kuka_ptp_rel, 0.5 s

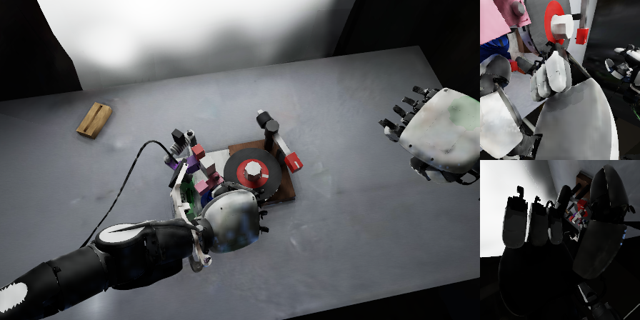R joints -53 -22 45 -13 39 -66, 412 -287 193, 12 29 -95, -80 -54 -26, 35, tips 43 104 69, 46 44 74, 27 74 4, 40 74 -9, 51 73 -27. L joints 37 -72 59 65 -16 60, 393 23 55, -1 0 -100, 6 -100 -1, 9, tips 36 -90 66, 34 -53 68, 12 -75 5, 24 -77 -10, 38 -77 -26. Camera 224 18 640, 42 -7 -90, -16 -99 0

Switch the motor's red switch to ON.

R: GRIP(39.9)
L: GRIP(5.1)
